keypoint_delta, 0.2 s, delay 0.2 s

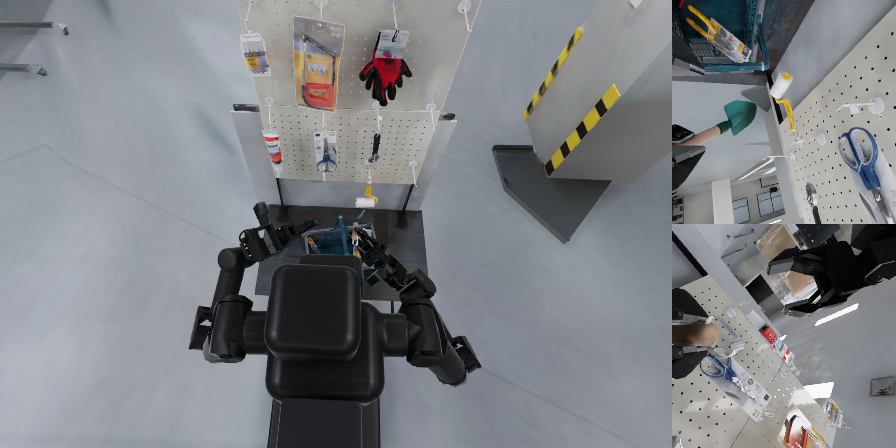R 89 1083 581, -71 -31 63, 59 -76 29, 19. L -64 1060 589, 75 39 53, 48 -88 -3, 60. Camera 1475, 2 87 50, 100 -2 0

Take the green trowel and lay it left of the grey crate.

R465505507498475483474501469 L513502515502502491516498477
